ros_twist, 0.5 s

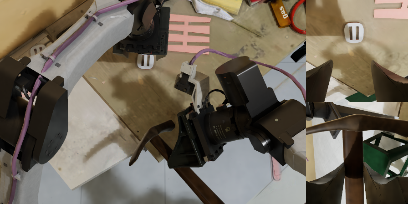R 139 -29 141, -6 81 -59, 53 -47 -70, 29. L 383 36 82, 28 -6 -96, -9 -100 3, 62. Camera -16 13 882, 34 0 -94, 0 -100 0

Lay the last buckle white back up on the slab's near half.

right_twist: {linear: {x: 0.000, y: 0.000, z: 0.000}, angular: {x: 0.00, y: 0.00, z: 0.00}}
right_gripper: {position: 0.000}
left_twist: {linear: {x: 0.001, y: 0.002, z: -0.001}, angular: {x: 0.00, y: -0.01, z: 0.00}}
left_gripper: {position: 0.062}
